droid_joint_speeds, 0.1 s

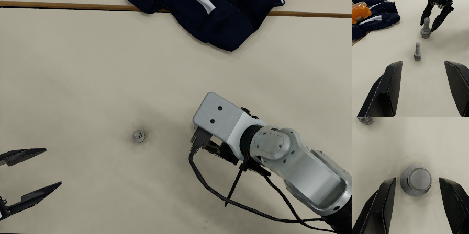R joints -58 -41 36 -10 45 69 20, 309 -44 40, 31 51 -80, 85 -53 -1, 43. L joints 3 82 7 -3 -62 -5 -64, 247 188 137, 37 -86 -35, -92 -40 1, 43. Camera 241 10 683, 13 0 -99, -3 -100 0

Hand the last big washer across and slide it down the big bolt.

[0.09, -0.43, -0.40, -0.51, 0.38, 0.34, 0.04, 0.47, 0.00, 0.00, 0.00, 0.00, 0.00, 0.00, 0.00, 0.47]
